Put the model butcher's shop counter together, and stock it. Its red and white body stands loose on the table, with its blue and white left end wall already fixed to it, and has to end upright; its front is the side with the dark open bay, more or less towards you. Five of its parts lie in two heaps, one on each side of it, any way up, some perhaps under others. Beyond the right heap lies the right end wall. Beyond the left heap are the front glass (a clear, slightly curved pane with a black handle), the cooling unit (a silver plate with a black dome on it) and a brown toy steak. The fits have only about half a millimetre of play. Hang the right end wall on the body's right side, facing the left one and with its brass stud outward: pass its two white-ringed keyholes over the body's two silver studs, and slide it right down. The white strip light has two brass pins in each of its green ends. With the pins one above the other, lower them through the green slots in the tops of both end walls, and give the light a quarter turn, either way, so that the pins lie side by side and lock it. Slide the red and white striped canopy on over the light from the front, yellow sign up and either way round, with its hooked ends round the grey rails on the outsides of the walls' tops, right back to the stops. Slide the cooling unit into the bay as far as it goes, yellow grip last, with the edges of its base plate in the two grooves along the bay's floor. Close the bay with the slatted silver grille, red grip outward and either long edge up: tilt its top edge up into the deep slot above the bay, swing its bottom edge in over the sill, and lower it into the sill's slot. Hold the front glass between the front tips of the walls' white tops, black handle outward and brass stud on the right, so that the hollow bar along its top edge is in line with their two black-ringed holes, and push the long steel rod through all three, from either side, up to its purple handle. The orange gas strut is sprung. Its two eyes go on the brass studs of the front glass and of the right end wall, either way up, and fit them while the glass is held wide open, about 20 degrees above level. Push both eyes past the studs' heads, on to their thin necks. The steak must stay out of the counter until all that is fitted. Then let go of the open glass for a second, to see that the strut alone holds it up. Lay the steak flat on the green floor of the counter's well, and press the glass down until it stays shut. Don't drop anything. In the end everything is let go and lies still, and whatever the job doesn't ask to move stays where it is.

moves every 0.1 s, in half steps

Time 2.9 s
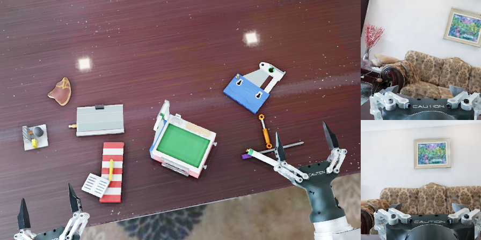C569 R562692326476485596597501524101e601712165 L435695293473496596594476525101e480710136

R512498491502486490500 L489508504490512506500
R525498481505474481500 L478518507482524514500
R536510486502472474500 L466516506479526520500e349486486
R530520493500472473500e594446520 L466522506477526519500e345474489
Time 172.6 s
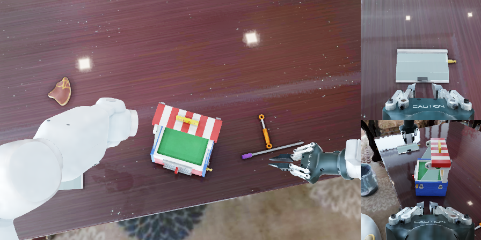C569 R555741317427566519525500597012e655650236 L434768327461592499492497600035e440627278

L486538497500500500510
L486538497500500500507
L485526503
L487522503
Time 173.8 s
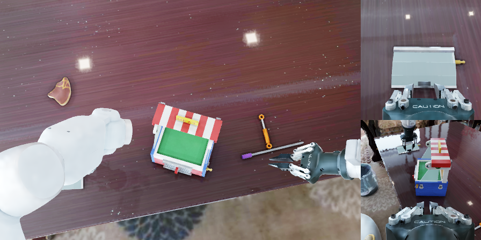C569 R555741317427566519525500597012e655650236 L429780327461592499492498600043e439637279

L494504501
L496500501
L496500501
hold
hold
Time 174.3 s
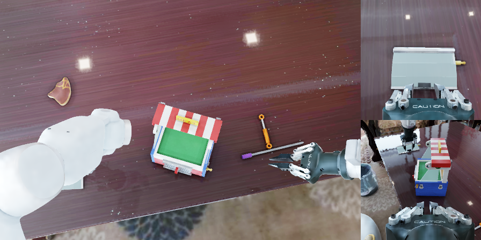C569 R555741317427566519525500597012e655650236 L429780327461592499492497600043e439637279

hold
hold
L500500500500500500460
L500500500500500500460
L500500500500500500468
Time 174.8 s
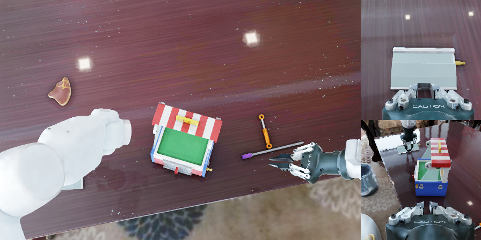C569 R555741317427566519525500597012e655650236 L429780327461592499492497600026e439637279

L500500500500500500475
L500500500500500500475
L500500500500500500475
L500478500
L500454500
L506432501502490499490
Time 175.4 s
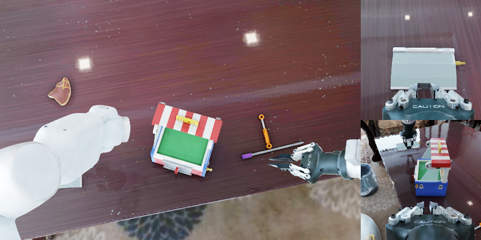C569 R555741317427566519525500597012e655650236 L429774327461592499490497599026e438633278

L512430494504480499490
L522452493507470496490
L527474490508466494490
L527486490510464492490
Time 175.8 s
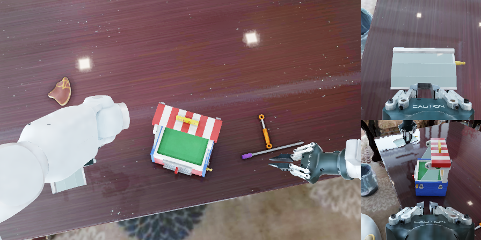C569 R555741317427566519525500597012e655650236 L431766326464593496468492595026e436627275

L528484494512464493490e518472500
L526482496510464494490e544460506
L519480496509466498490
L516484493509464496490
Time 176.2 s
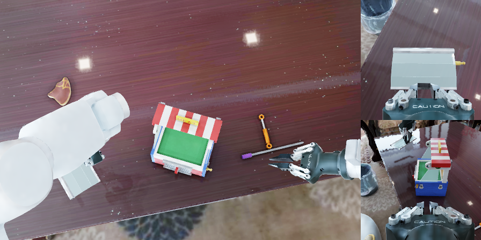C569 R555741317427566519525500597012e655650236 L437763325470595494443487581026e440621275

L518484492509464496490
L520484492509464496490e529470499
L522482493509466496490
L520482492511466496490
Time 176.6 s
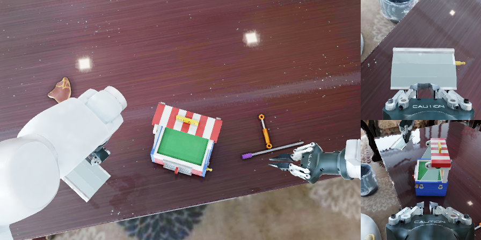C569 R555741317427566519525500597012e655650236 L440759324475597494423484562026e443616274

L521484490509464496490
L525486489510464494490e506478491
L524484493510464494490
L521484490509466496490
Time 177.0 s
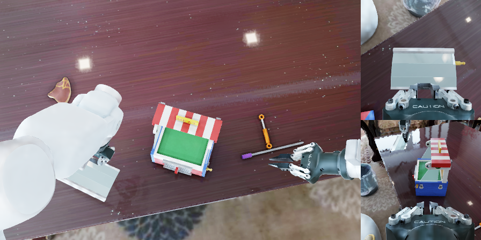C569 R555741317427566519525500597012e655650236 L445756322481598495409484537026e443612272

L523484491509466496490
L523484489509464496490
L523484491510464494490e471490483
L523486491510464494490e457496482
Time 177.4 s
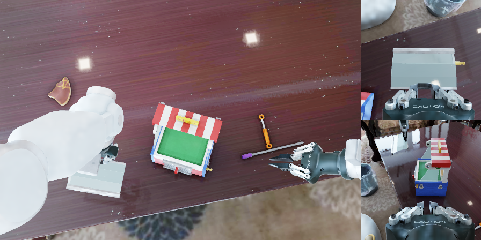C569 R555741317427566519525500597012e655650236 L448753321484599498402485510026e442608270

L529486490508464492490
L531484491508466494490
L526484494510464494490e463496481
L525486491510464494490e452504478
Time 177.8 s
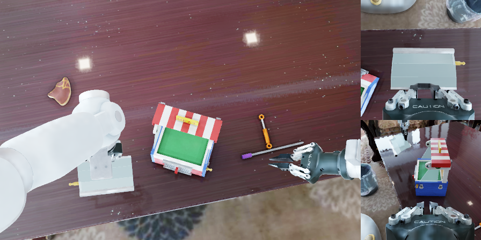C569 R555741317427566519525500597012e655650236 L452750320488599502402489482026e436607266

L529488488508464492490
L531486489508466492490
L528484492508464492490e469500483
L527488490506464493490e465508484
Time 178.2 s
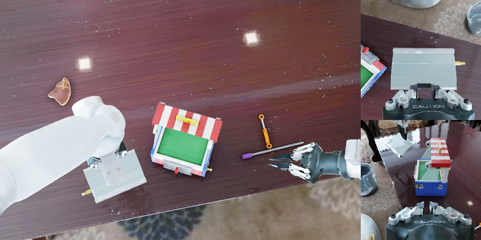C569 R555741317427566519525500597012e655650236 L456748318492600506411495456026e430606263

L531490489506464491490
L531492489506464491490
L527490490506464491490
L528490492505464489490
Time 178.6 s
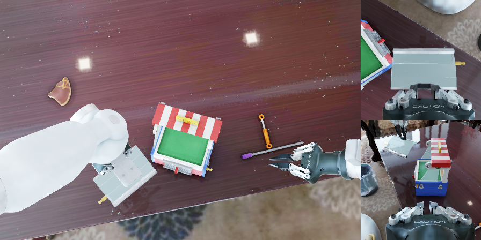C569 R555741317427566519525500597012e655650236 L461746316496600509426503433026e426607261

L528492492505464489490
L528492494505464489490
L531494491505466489490e472516489
L528496492505464489490e468520488
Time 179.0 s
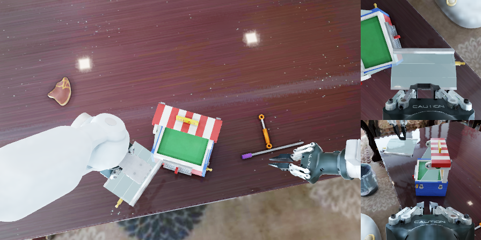C569 R555741317427566519525500597012e655650236 L465745315500599512448510415026e421609259

L531498489503464486490
L530496493503466486490
L530496493501466486490
L530498493501464486490
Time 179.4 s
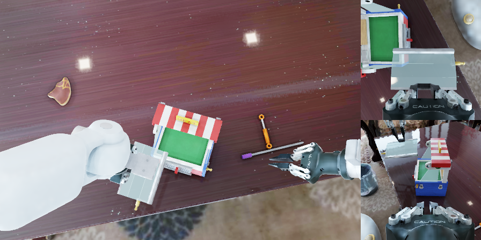C569 R555741317427566519525500597012e655650236 L470745314505599514473515405026e416613257

L528498492503464486490
L529498490503466486490
L529498490501466486490e493506496
L530498493501464486490e498500500
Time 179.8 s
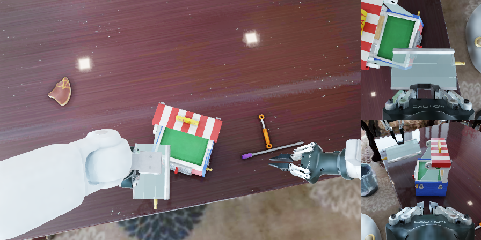C569 R555741317427566519525500597012e655650236 L475745312510598518502518402026e412617255

L524498495502464490490
L527498492503466488490
L528496492503466486490
L528496492501466486490e497502497
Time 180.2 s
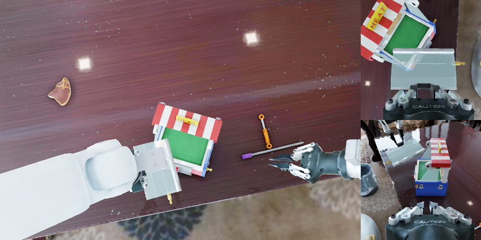C569 R555741317427566519525500597012e655650236 L479745311513597522530518406026e409621254

L528496492501466486490e504498501
L526498494503466488490
L527498492503464488490
L527498490503464486490e503500505
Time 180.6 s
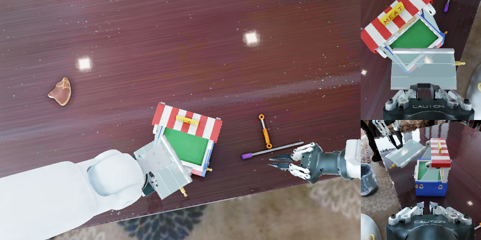C569 R555741317427566519525500597012e655650236 L484745310515595528556515418026e408623255

L528496492503466486490e515486508
L523498491503466488490
L525500491501466488490
L527498490501466488490e515496514
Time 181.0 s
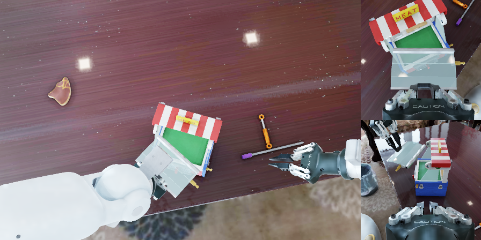C569 R555741317427566519525500597012e655650236 L488745309515593533576510436026e409623256

L528496494503466488490e517494514
L516498493501482494490
L516500491501484494490
L517496496502476490490
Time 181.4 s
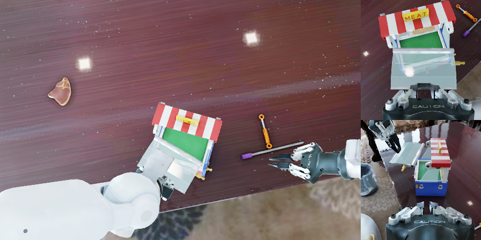C569 R555741317427566519525500597012e655650236 L491745309514592537587506451026e411623258

L520498492500478492490
L518496494502480492490
L521496497502478490490
L520498492500476492490
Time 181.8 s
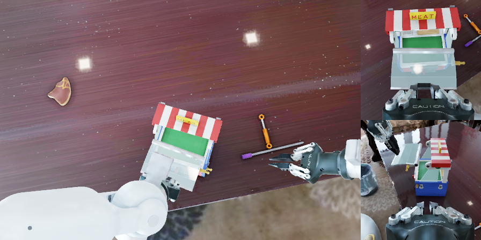C569 R555741317427566519525500597012e655650236 L494745308513591540595501467026e411626259

L513498497501488496490
L511496496
L506498499
L504498499
L504498499
L504498501
L504498501
hold
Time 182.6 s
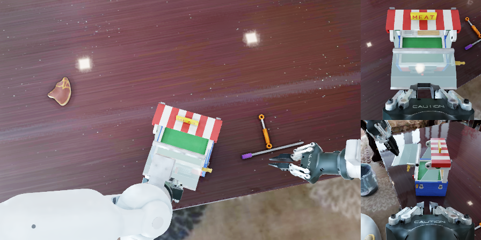C569 R555741317427566519525500597012e655650236 L495744307513591541595500470026e412627260

hold
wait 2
L502500509500504498490
L502500517502506499490
L497500520502506499490
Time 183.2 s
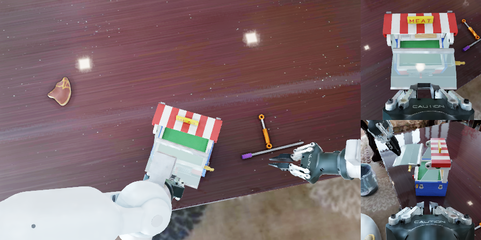C569 R555741317427566519525500597012e655650236 L496744309515590541594499467026e412627260

L496502516
L496502516
L498502516
L496502509
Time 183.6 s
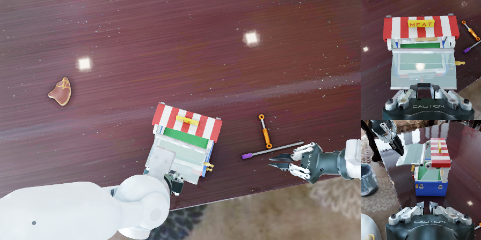C569 R555741317427566519525500597012e655650236 L496744312516590541594499466026e412627261

L492500506
L491500504
L493500504
L495500503
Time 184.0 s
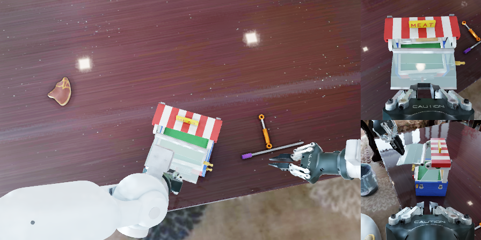C569 R555741317427566519525500597012e655650236 L496744312516590541594499466026e412627260

L496500501
L496500501
L496500501
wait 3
L500500502
L499500504
L502500509500496500490
L506500512500492500490
L506500512501494502490
L506500512501496502490
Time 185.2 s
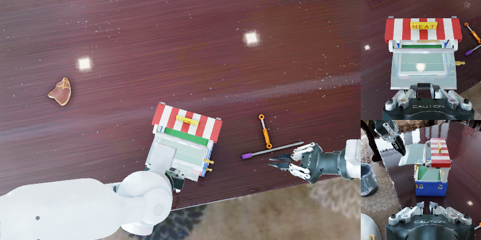C569 R555741317427566519525500597012e655650236 L496745314514590541595499469026e413627262

L506500512500496500490
L507498512500496500490
L504498509
L503498507
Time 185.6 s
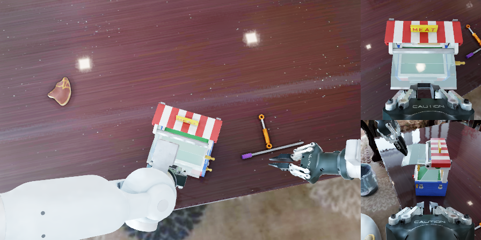C569 R555741317427566519525500597012e655651236 L497744315513590541596499470026e415627263

hold
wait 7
R504518509501492486505
R508534520500484471505
R503532531501482469500
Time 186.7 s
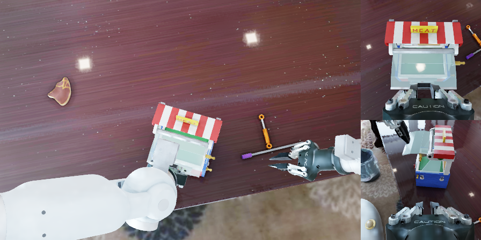C569 R556747319436575513517497598016e653654241 L497744316513590541596499471026e415628263

R504532534501482469500
R505536532501482467500
R502534533501484467500
R503534531499482467500
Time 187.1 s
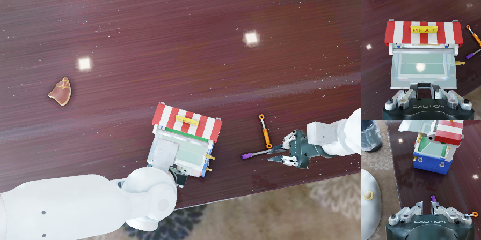C569 R558755324455589506503495600017e648661253 L497744316513590541596499471026e415628263

R505536530499482467500
R505536532501482469500
R506538528499482469500
R504522517500490482500
